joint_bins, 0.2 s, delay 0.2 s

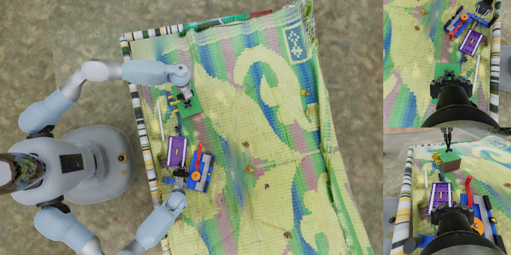R joints 39 44 -96 83 70 -11 -32, 566 -117 55, 21 60 -77, 95 -33 0, 17. L joints -44 -64 90 -43 -46 20 73, 669 199 144, 5 -26 -96, -98 -17 0, 14. Camera 634 -57 1429, 2 9 -100, 97 -22 0

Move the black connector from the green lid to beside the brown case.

128 128 128 128 128 128 128 39 117 154 134 102 137 114 132 0
